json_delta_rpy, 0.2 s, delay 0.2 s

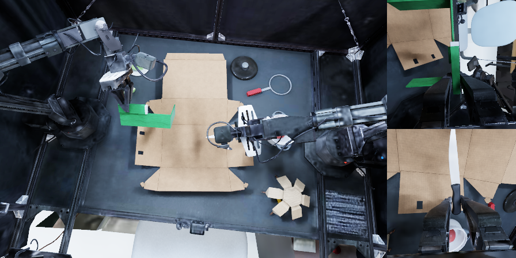R 0 -104 112, 23 20 -95, 92 26 28, 14. L -2 240 241, -68 -28 -68, -71 1 70, 12. Camera -243 30 897, 29 2 -96, 10 -99 1

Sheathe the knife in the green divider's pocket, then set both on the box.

{"right": {"position": {"x": 1.5, "y": -11.5, "z": 13.6}, "rotation": {"roll": 0.3, "pitch": -3.3, "yaw": -1.0}, "grip": 0.00}, "left": {"position": {"x": 0.2, "y": -13.1, "z": -1.2}, "rotation": {"roll": 0.0, "pitch": 0.3, "yaw": 0.1}, "grip": 0.00}}
